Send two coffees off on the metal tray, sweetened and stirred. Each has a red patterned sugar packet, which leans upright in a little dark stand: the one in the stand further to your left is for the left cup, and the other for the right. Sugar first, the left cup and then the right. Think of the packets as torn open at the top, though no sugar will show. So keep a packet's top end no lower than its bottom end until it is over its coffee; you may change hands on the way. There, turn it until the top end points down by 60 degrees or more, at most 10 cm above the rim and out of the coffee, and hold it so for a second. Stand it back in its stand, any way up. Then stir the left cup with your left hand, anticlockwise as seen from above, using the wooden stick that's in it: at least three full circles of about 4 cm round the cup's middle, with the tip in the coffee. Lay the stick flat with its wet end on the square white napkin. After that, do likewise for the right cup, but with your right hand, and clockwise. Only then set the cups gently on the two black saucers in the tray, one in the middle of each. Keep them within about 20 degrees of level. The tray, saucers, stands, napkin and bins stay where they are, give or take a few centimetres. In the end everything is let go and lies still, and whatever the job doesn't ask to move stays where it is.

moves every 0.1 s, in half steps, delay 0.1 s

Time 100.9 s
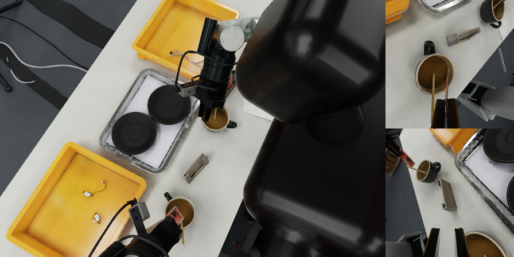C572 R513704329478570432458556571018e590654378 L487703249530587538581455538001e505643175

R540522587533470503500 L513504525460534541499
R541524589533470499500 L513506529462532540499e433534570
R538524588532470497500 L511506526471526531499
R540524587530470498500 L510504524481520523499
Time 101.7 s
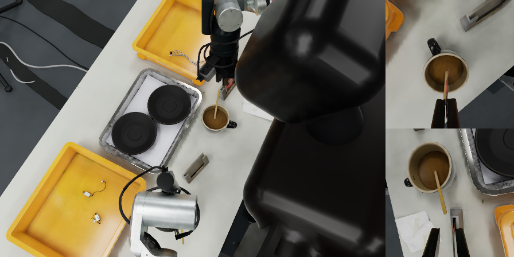C572 R530714364504594465425526561018e589642387 L490705254504600501597496523001e488647190

R518510540513486495500
R505502511
hold
hold
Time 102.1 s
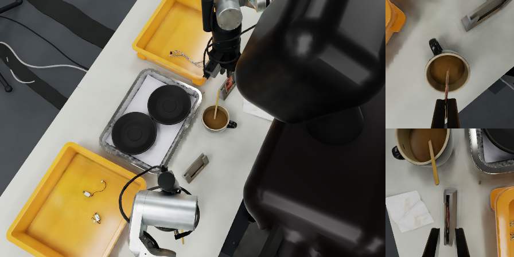C572 R532715369508595471422524558018e589640388 L490705255504600501597496523001e487645191

hold
hold
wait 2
L504498521499516498500
L509496540497530495500
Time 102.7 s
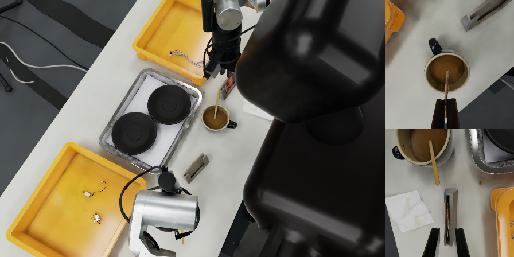C572 R532715369508595471422524558018e589640388 L491705255504600500598496521001e486645193

L520496582495554491500
L529498613494576488500e439512648
L534506633496586484500e444498668
L528516634498588483500
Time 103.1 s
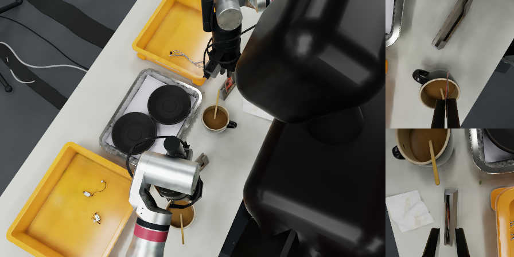C572 R532715369508595471422524558018e589640388 L496706276512599491594486469001e478649218

L528522616498574483500
L524522595500560487500
L514512549501532493500e496480563
L506502515499508498500e490480521
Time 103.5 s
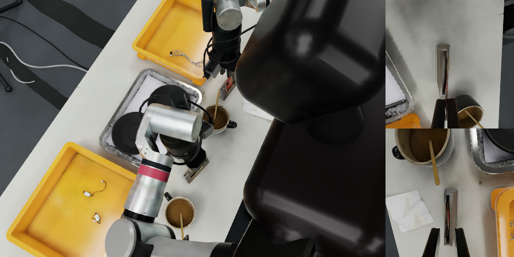C572 R532715369508595471422524558018e589640388 L501710295517597485571477433001e476649240

L495500498
hold
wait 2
L504508498
L505516497
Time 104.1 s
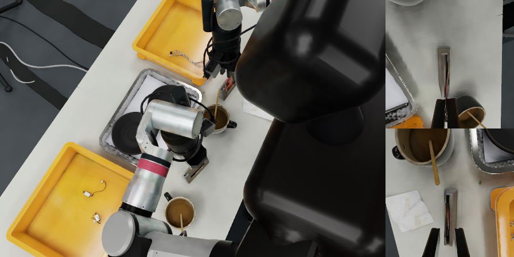C572 R532715369508595471422524558018e589640388 L501710295516597484571477433001e476647242

L506536495
L508552494e501502497
L509554491e502502499
L501546493
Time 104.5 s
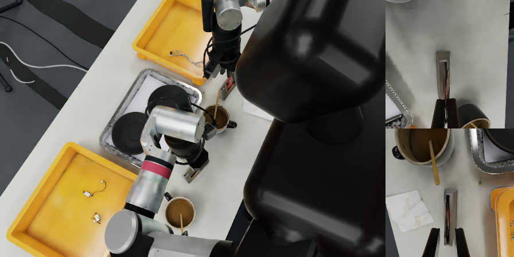C572 R532715369508595471422524558018e589640388 L502719294517597484570477433001e477648242

L502536495
L508526494
L505512497502500499514
L502506499502500499514
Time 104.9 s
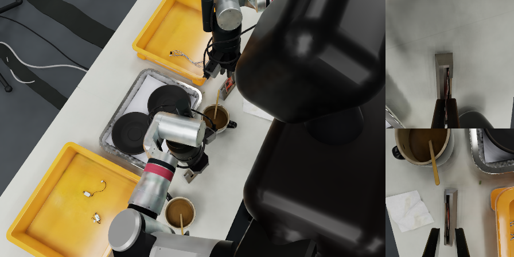C572 R532715369508595471422524558018e589640388 L503724293517597484571477433004e477650242

L500502500500500500510
hold
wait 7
R502508499500500500493
R505518497500500500493
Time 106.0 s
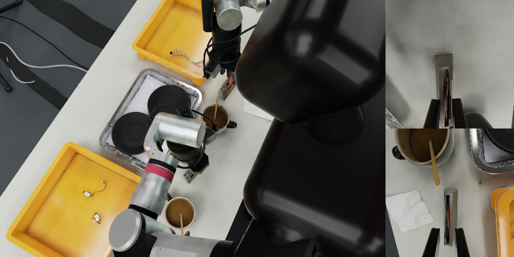C572 R532716369508595471422524558017e589641388 L503724293517597484570477433014e478650242

R510534493
R512544489
R511538490
R508530494
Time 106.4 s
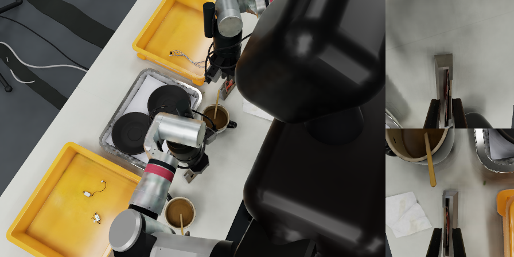C572 R534723368508595471422524558012e590643386 L503724293517597484570477433014e478650242

R504516495498502501489
R503506496498502501489
hold
hold
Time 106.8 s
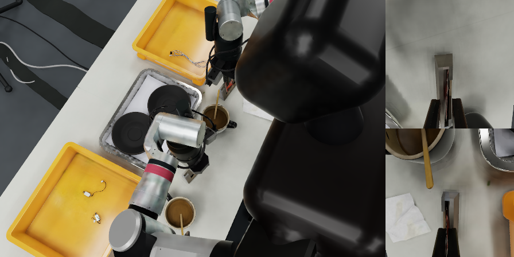C572 R534725368507595471422524558002e590644386 L503724293517597484570477433014e478650242

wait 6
R498486501 L498488501
R495472503 L496476505
R488444513 L490458516508490494500
R482422514498502501500 L485446523513482486500
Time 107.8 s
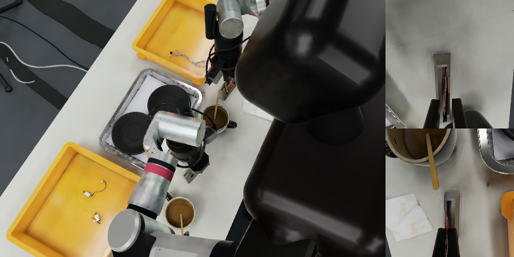C572 R533719368508595469423525558002e590642387 L503720294519597486572476434014e477649240

R478420505487514502500 L485452528521468476510
R477428494477524503500 L490462532528458468510
R477440482464534505500 L490468530528454463506
R480450474455542505500 L491466531528456459500
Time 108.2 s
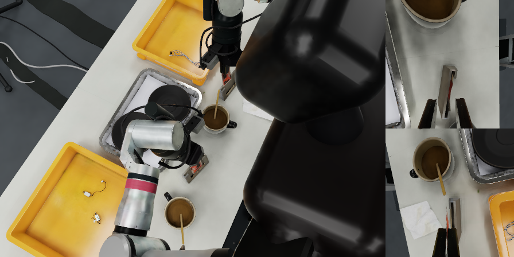C572 R528704365499588452432534565001e592639388 L501711301541591512582470451023e475649230

R479456468451544505500 L493466530525458456500
R479458464451544505500 L492468529523458452500
R481462463451546505500 L496466531521460449500
R480466461451546505500 L497466529518462448500
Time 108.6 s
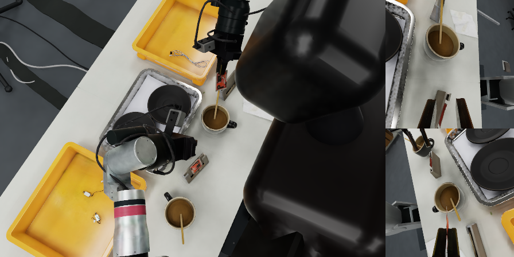C572 R524695358479568430449554568001e598642385 L500704307559571538580451466023e479653221

R481470458451546505500 L500464531519466445500
R482470455451544505500 L502464530518468443500
R482474451449544506500 L504464529517470442500
R481474449449544506500e551556415 L506462529518474439500
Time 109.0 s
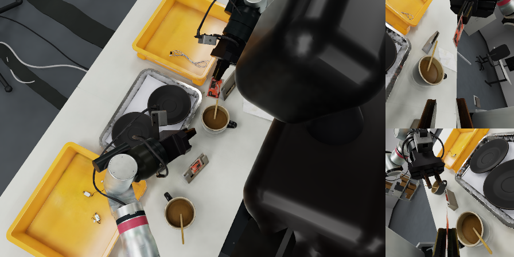C572 R519688348447535422470578555001e609651373 L501696314570532564558422476023e487661219

R483480448451544505500 L509464527518480439500
R481480449454544506500 L509464527516484440500
R487488457463532503500 L508472520512488453500
R490492467472522503500 L506478515510492468500e535522520
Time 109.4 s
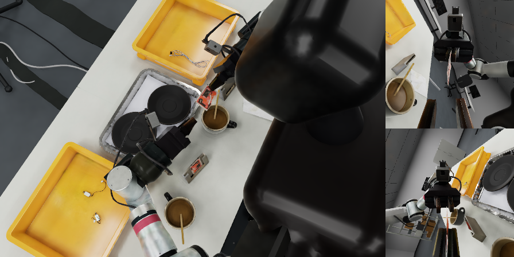C572 R515684338425509434481592534001e618659357 L503689319567496574525407472023e495667223

R494494485486510503500 L501488506506496486500
R500498496 L499496503
hold
hold
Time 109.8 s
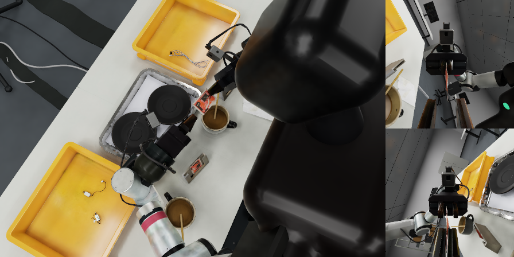C572 R514684337422504438481594529001e619661351 L504687320565489575519407470023e498669225

hold
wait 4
L506498508498498501490
L513496516498498501490
L523496524498500501494
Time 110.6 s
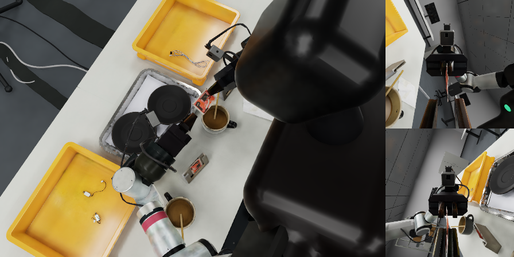C572 R514683337422504437481594529001e619661351 L504687321564490576521407471015e499669225

L530494532496498500500
L525494523
L518496513
L508500507500502500486
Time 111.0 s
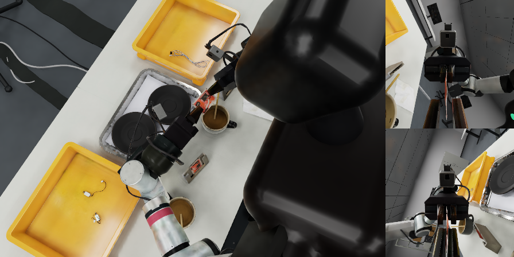C572 R514683337422504437481594529001e619661351 L508686326564492577521406473014e500670226

L504500503502502499486
hold
hold
hold
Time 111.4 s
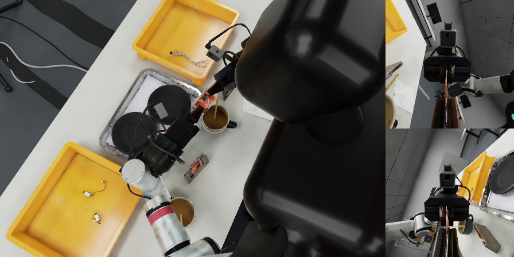C572 R514684337422504437481594530001e619661351 L509686326564492576521406473002e501670226

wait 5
R499500498500500500524
R499500498500500500524
R500500500500500500516
hold
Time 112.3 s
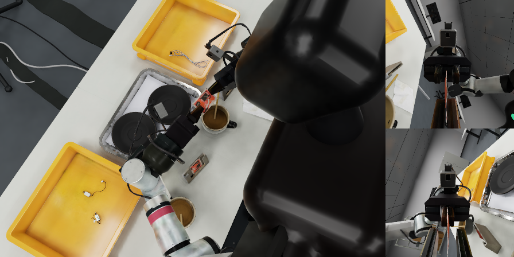C572 R514683337422504437481594530024e619661351 L509686326564491576521406472002e500670226

hold
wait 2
R506500504
R511500508
R524502521498496501500 L505506497493500495499
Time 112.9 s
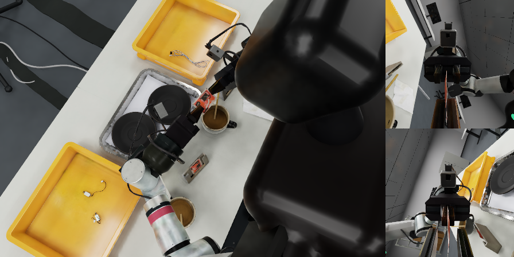C572 R515683337422504437481594529024e619661352 L509686326564491576521406472002e501670226

R536504531496492502500 L509514495488502490499
R538510539494480505500 L518538486474502480499
R534512541489466510500 L526558480459504469499
R519508533489472510500 L523562484460504484499
